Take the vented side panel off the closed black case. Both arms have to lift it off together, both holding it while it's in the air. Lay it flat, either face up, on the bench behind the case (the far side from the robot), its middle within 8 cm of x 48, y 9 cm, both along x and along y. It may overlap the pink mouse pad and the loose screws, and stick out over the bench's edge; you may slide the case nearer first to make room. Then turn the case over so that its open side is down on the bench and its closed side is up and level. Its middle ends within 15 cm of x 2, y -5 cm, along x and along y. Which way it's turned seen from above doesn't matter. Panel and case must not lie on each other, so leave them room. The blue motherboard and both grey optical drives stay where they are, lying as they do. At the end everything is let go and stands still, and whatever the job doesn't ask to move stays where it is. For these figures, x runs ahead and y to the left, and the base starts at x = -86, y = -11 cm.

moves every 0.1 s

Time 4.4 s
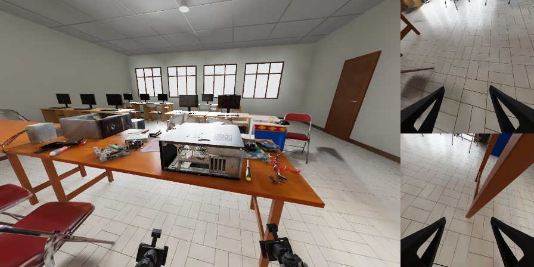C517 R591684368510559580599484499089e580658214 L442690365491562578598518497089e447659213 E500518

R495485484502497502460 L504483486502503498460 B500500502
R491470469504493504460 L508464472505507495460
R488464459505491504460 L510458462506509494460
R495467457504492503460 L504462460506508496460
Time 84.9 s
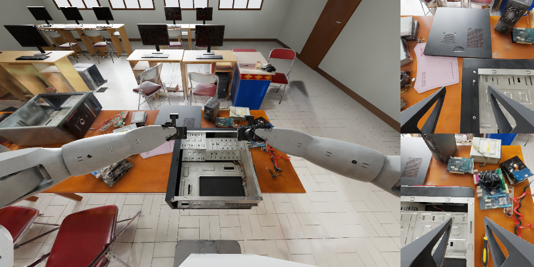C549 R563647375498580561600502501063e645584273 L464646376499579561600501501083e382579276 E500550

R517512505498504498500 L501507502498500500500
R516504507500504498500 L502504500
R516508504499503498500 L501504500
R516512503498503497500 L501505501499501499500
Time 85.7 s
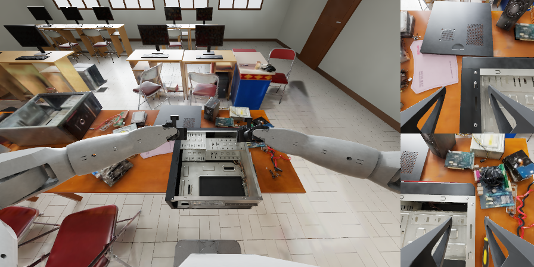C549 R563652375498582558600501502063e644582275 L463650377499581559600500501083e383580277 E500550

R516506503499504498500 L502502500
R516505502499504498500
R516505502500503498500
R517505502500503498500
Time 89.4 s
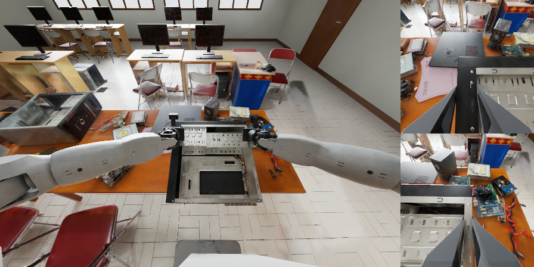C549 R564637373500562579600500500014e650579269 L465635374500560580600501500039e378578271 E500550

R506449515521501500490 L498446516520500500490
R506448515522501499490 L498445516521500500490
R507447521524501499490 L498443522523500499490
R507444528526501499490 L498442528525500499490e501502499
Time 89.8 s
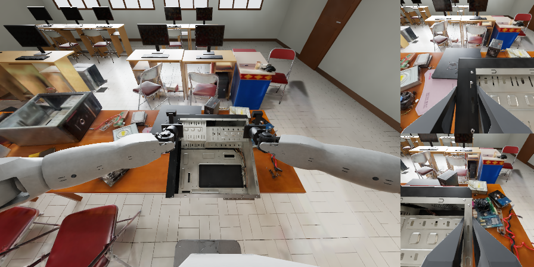C549 R564628375500547588600500500014e651579267 L465626376501546589600501499039e376578269 E500550

R507444531527501499490 L498440531527499500490e503505502
R508444532527501499490e496506501 L498442531527499500490
R508447532526501499490e495509502 L499443529526499500490
R508451530526502500490 L499444529525500499490
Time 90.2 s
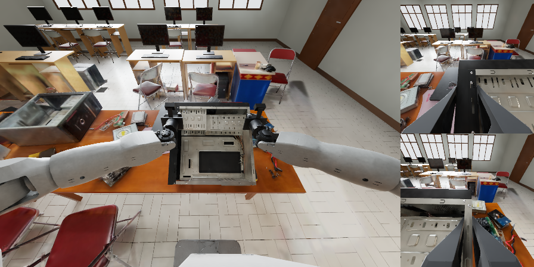C549 R564613386500518598600500500014e649582268 L465612386501516599600501499039e379581271 E500550

R507455533523501500490 L499450532521500499490
R507457536520501499490 L499453535519500500490e513511510
R509458538519501499490e487510510 L500453538518500500490e516514512
R508456539520501499490e485512511 L500452538519499499490
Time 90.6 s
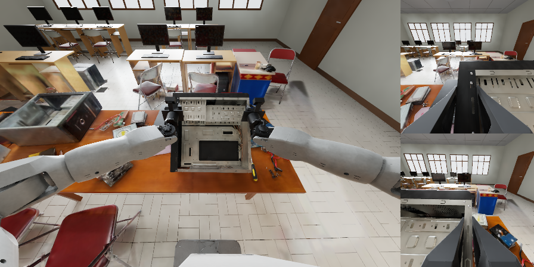C549 R564606397500501600600500500014e644585273 L465605398501500600600501499039e383586274 E500550

R508461537519501500490 L500454537519499500490
R508463535518502500490 L500457535518500500490
R507465533516501500490 L499458532515500499490e518508514
R507464530514501500490e484509510 L499458530513500499490e517508512
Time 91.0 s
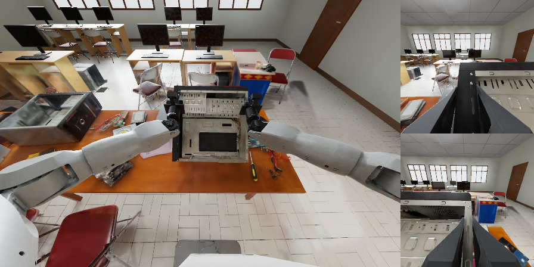C549 R564604409501489599600500499014e637589278 L465602410501488599600501499039e390590279 E500550

R507464520512500499490e490508504 L500461518512499499490
R508470515511501500490 L501463516511500499490
R507474515511501500490 L501466516510500500490
R507472517511501500490 L498464518510500500490
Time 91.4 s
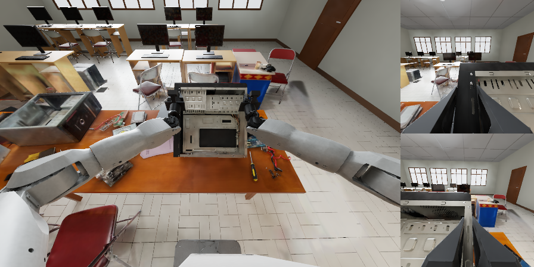C549 R564603415501486599600500499014e633593279 L465602416501484599600501499039e394592281 E500550

R507469512510500500490 L499462512510500499490e508502505
R507467510511500500490 L499461511510500499490e507503504
R507466511511500500490e495502502 L498462510510500499490
R507467512510500500490e494503502 L498462511510500499490
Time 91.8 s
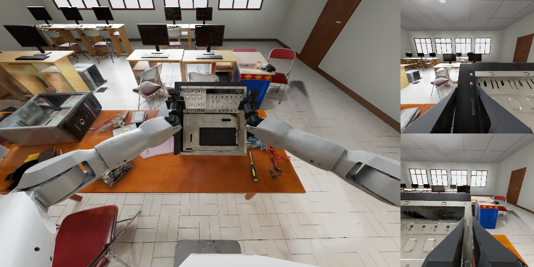C549 R564603419501484599600500499014e631594281 L465602419501482598600501499039e397595282 E500550

R507469510510500500490 L498461511510500499490
R508469510510501500490 L499462512510500500490
R508468510511501500490 L500461511510500500490
R508467507511500500490 L500461508509500499490e505498505
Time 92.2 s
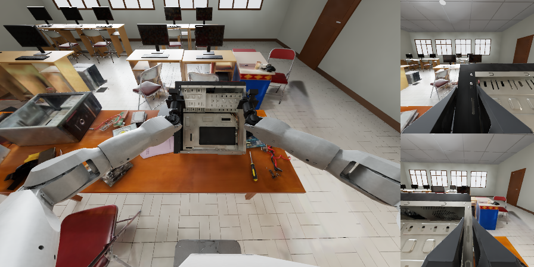C549 R564603421501482598600500499014e628596282 L465602422501481598600501499039e399596283 E500550

R508466504510500500490 L499460505509500499490e503497504
R508466503510500500490 L499461503509500499490
R508467503509500500490 L499461503509500499490
R508467503509500499490 L499461503508500499490
R508467503509500500490 L499461503508500499490
R508467503509500500490 L499461503509500499490
R508467503509500500490 L499461503509500499490
R507467503509500500490 L499461503508500499490
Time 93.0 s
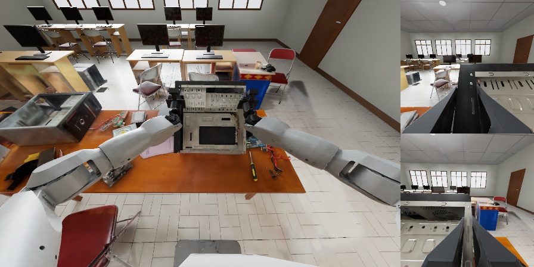C549 R564603421501482598600500499014e628596282 L465602422501480598600501499039e400596283 E500550

R508466503509500500490 L499461503508500499490
R507470502508500500490 L499462504508500499490
R507471502508500500490 L499463503508500500490
R506472502508500500490 L499463503508500500490
R506472502508500500490 L499463503508500500490
R506472502508500500490 L500463503508500500490
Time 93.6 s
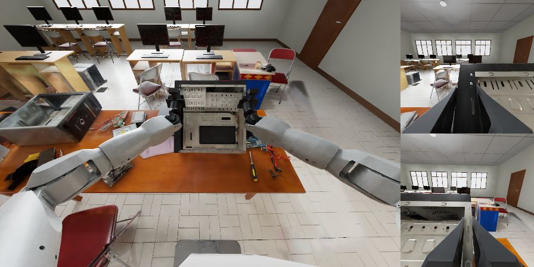C549 R564602421501481598600500499014e628596282 L465601422501479598600501500039e400596283 E500550

R507472502508500500490 L500463503508500500490
R506473502507500500490 L499467504507500499490
R505478502505500500490 L499470504506500499490
R505483501505500500490 L499474503505500500490
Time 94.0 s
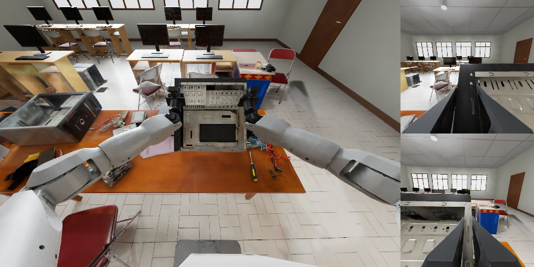C549 R564599422500478597600500499014e628595282 L465598422501477597600501500039e400596283 E500550

R504485501504500500490 L499476502505500500490
R504485501504501500490 L499476502505500500490
R505485501504501500490 L500476502505500500490
R505485501504500500490 L499476502505500500490
R506485501504501500490 L499476502505500500490
R504485501504501500490 L499476502505500500490
R504485501504500500490 L500476502505500500490
R505485501504501500490 L500476502505500500490
R505485501504501500490 L500477502504501499490
R505486501504500500490 L499479502504500499490
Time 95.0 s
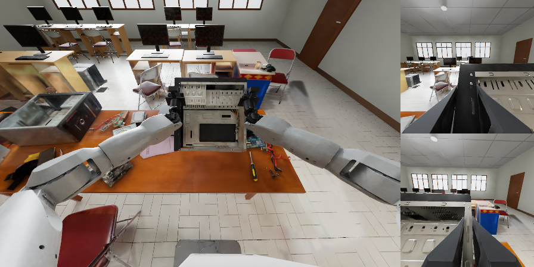C549 R564599422501477597600500499014e628595282 L465598422501477597600501500039e400596283 E500550

R506486501504501500490 L500479502504500499490
R505486501504501500490 L500479502504501499490
R505486501504500500490 L499479502504500499490
R505486501504500500490 L499479502504500499490
R505486501504501500490 L500479502504501499490
R504486501504500500490 L500479502504501499490
R505486501504501500490 L500479502504500499490
R506486501504501500490 L500479502504500499490
R505486501504501500490 L500479502504500499490
R500500500500500500490 L500500500500500500490 B500500500
hold
R501498500 L499497500
R502495500 L500493501
R502491501 L500489501
